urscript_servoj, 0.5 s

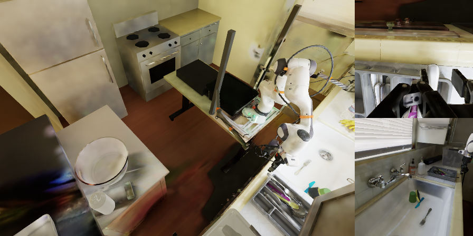R joints -95 9 43 -127 -15 142 -45, 342 -471 289, 4 -16 -99, -4 99 -16, 40. Camera 283 -1214 1348, -49 39 -78, 63 78 0
servoj([-1.6620, 0.1549, 0.7443, -2.2117, -0.2624, 2.4786, -0.7808])
rq_move(140)

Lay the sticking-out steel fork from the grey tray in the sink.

servoj([-1.6360, 0.2919, 0.7363, -2.0169, -0.2610, 2.2654, -0.7861])
rq_move(139)
